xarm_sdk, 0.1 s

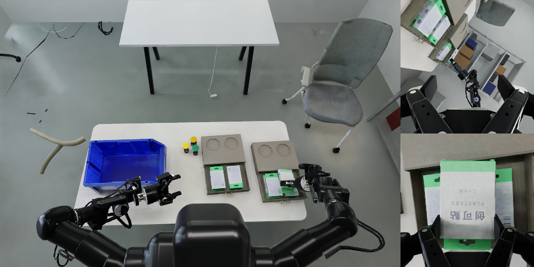R 360 -467 93, 26 19 -95, -2 -98 -20, 72. L 310 78 264, 38 -89 -26, 57 0 82, 88. Camera 1 8 1275, 49 -2 -87, -1 -100 1
right.set_servo_cartesian([359.6, -467.0, 93.0, -168.3, -14.7, -3.9])
right.set_gripper_position(696)
left.set_servo_cartesian([310.5, 77.9, 264.1, 107.3, 30.5, 32.0])
left.set_gripper_position(846)

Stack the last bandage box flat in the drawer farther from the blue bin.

right.set_servo_cartesian([360.3, -482.0, 87.8, -172.2, -16.3, -0.9])
right.set_gripper_position(654)
left.set_servo_cartesian([310.7, 77.7, 264.3, 107.4, 30.5, 32.1])
left.set_gripper_position(848)
